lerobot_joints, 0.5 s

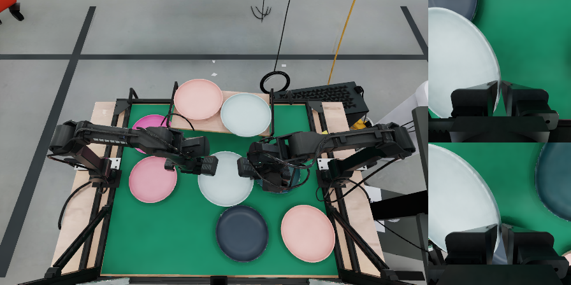R joints 3 86 70 -52 -7 -87, -39 -120 155, -14 38 -91, 1 -92 -38, 5. L joints 0 97 81 -53 5 -79, -19 70 154, -9 -37 -93, 20 90 -38, 5. Camera -238 11 906, 41 1 -91, 1 -100 -1
{"right_j1.pos": 2.8, "right_j2.pos": 86.1, "right_j3.pos": 70.2, "right_j4.pos": -51.6, "right_j5.pos": -7.4, "right_j6.pos": -87.5, "right_grip.pos": 6, "left_j1.pos": -0.1, "left_j2.pos": 96.7, "left_j3.pos": 81.5, "left_j4.pos": -52.9, "left_j5.pos": 4.8, "left_j6.pos": -78.6, "left_grip.pos": 6}

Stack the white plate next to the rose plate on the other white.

{"right_j1.pos": 2.8, "right_j2.pos": 86.1, "right_j3.pos": 70.4, "right_j4.pos": -51.6, "right_j5.pos": -7.3, "right_j6.pos": -87.4, "right_grip.pos": 0, "left_j1.pos": -0.2, "left_j2.pos": 96.9, "left_j3.pos": 81.8, "left_j4.pos": -52.9, "left_j5.pos": 4.7, "left_j6.pos": -78.7, "left_grip.pos": 27}
